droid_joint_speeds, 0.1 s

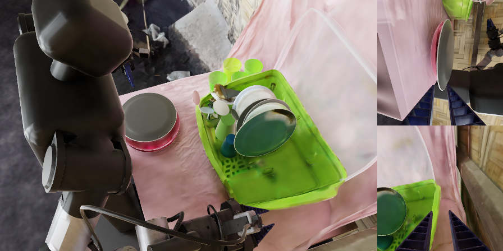R joints 26 -22 -51 -148 -67 57 -89, 327 -415 298, 96 -4 -29, -9 -99 -15, 31. L joints 0 59 -17 -58 136 98 134, 164 290 64, 2 -96 -28, 1 -27 96, 24. Camera 88 -497 1026, 19 47 -86, 93 -38 0

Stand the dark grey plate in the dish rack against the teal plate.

[0.00, 0.00, 0.00, 0.00, 0.00, 0.00, 0.00, 0.70, 0.15, -0.17, -0.01, -0.40, 0.00, -0.33, -0.14, 0.76]
